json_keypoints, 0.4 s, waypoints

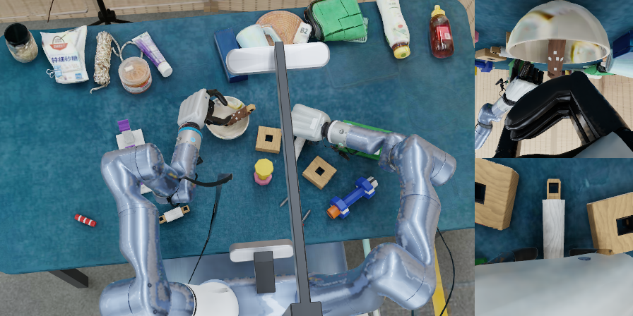R 452 -150 12, -7 4 -100, 47 88 0, 41, tips -8 92 122, -23 123 145, -25 79 89, -39 79 74, -58 82 68. L 508 42 103, 15 -88 -45, 98 18 -2, 32, tips 4 94 123, 24 120 144, 24 77 86, 39 75 74, 56 75 66. Camera -133 70 1474, 35 -3 -94, -8 -100 0
{"right": {"points": [461.0, -154.8, 131.7, 437.9, -177.3, 12.2, 466.6, -123.6, 12.0], "thumb": [-7.5, 91.5, 121.6], "index": [-22.7, 122.7, 145.1], "middle": [-24.7, 79.2, 88.8], "ring": [-39.1, 79.3, 73.8], "little": [-57.5, 82.3, 68.0]}, "left": {"points": [489.6, 148.0, 156.6, 533.2, 47.0, 102.2, 482.2, 37.7, 103.2], "thumb": [3.6, 94.2, 122.7], "index": [23.9, 120.3, 144.3], "middle": [24.1, 77.2, 86.3], "ring": [39.4, 74.6, 74.2], "little": [56.2, 75.5, 65.9]}}

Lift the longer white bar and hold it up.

{"right": {"points": [460.0, -154.0, 130.0, 437.3, -175.0, 10.5, 464.5, -124.0, 10.3], "middle": [-24.7, 79.2, 88.7]}, "left": {"points": [489.3, 147.9, 156.6, 536.9, 47.6, 102.3, 478.3, 36.9, 103.2], "thumb": [3.5, 94.6, 122.1], "index": [23.9, 119.7, 144.2]}}
